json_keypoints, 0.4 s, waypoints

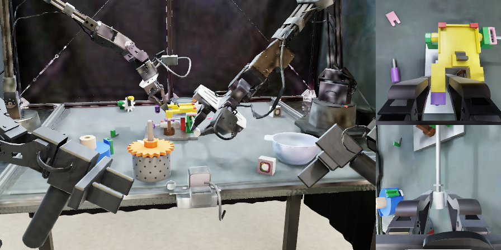R -134 -31 78, 37 57 -73, -4 -78 -63, 16. L 85 43 78, -2 -53 -85, -100 3 1, 16. Camera -1022 106 369, 95 -11 -30, -12 -99 0
{"right": {"points": [-178.4, -99.8, 165.4, -133.0, -17.5, 88.8, -134.4, -45.1, 66.5]}, "left": {"points": [88.3, 106.4, 180.0, 67.2, 43.1, 78.5, 103.5, 41.9, 78.3]}}

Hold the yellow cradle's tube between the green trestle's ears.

{"right": {"points": [-171.4, -101.8, 170.9, -127.4, -24.3, 90.0, -128.1, -39.7, 77.3]}, "left": {"points": [88.3, 105.8, 180.1, 75.2, 43.3, 78.0, 95.2, 42.7, 77.8]}}
